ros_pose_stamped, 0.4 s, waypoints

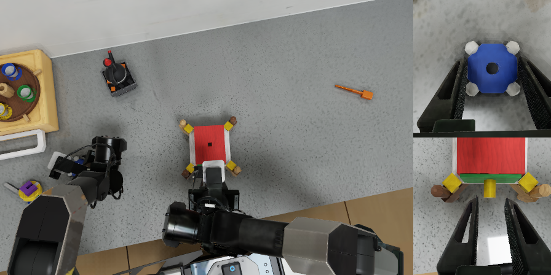R 258 2 137, 63 -9 -77, -15 -99 -1, 24. L 365 335 20, 36 58 -73, 86 -51 1, 49. Camera 199 27 902, 20 -4 -98, -20 -98 0
right_pose: {position: {x: 0.2576, y: 0.0021, z: 0.1367}, orientation: {x: 0.938, y: -0.074, z: 0.339, w: 0.023}}
right_gripper: {position: 0.0240}
left_pose: {position: {x: 0.3651, y: 0.3348, z: 0.0199}, orientation: {x: -0.808, y: -0.459, z: -0.322, w: 0.179}}
left_gripper: {position: 0.0491}

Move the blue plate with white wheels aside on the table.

right_pose: {position: {x: 0.2575, y: 0.0020, z: 0.1369}, orientation: {x: 0.938, y: -0.073, z: 0.339, w: 0.023}}
right_gripper: {position: 0.0247}
left_pose: {position: {x: 0.3636, y: 0.3352, z: 0.0182}, orientation: {x: -0.808, y: -0.459, z: -0.322, w: 0.179}}
left_gripper: {position: 0.0635}
